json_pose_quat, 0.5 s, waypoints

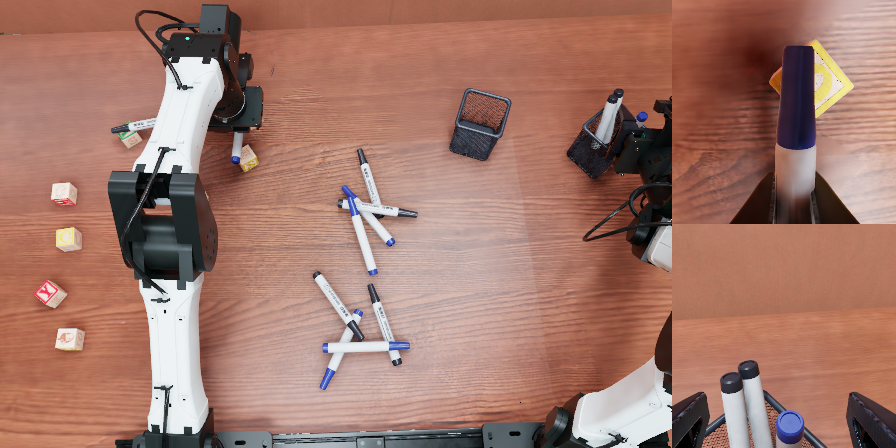R 459 -421 150, 95 -12 -29, -12 -99 1, 66. L 525 208 60, 15 -1 -99, -7 -100 0, 14. Camera 29 32 896, 35 2 -94, -3 -100 -3
{"right": {"position": [0.459, -0.421, 0.150], "rotation": [0.040, 0.803, -0.047, 0.593], "gripper": 0.066}, "left": {"position": [0.525, 0.208, 0.060], "rotation": [0.003, 0.997, -0.035, 0.074], "gripper": 0.014}}

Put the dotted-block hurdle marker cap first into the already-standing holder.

{"right": {"position": [0.418, -0.343, 0.228], "rotation": [-0.030, 0.758, 0.102, 0.644]}, "left": {"position": [0.473, 0.114, 0.165], "rotation": [0.271, 0.946, 0.174, 0.035], "gripper": 0.000}}
